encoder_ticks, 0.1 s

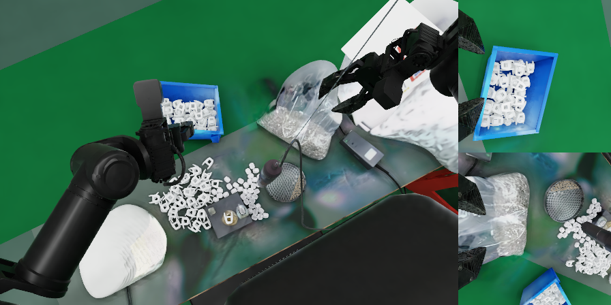R joints -3 -38 -5 -68 31 -58 72, 344 -327 145, 10 53 -84, 81 45 38, 46. L joints -40 33 -62 -97 93 44 56, 458 57 160, 45 -14 -88, -30 -95 1, 60. Camera 171 38 981, 20 -10 -98, -45 -89 0
2012,1613,1996,1274,2403,1390,2865,46,1590,2424,1345,939,3104,2550,2684,60

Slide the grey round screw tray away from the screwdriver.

2008,1611,2024,1240,2465,1346,2855,41,1590,2424,1345,939,3104,2550,2684,60
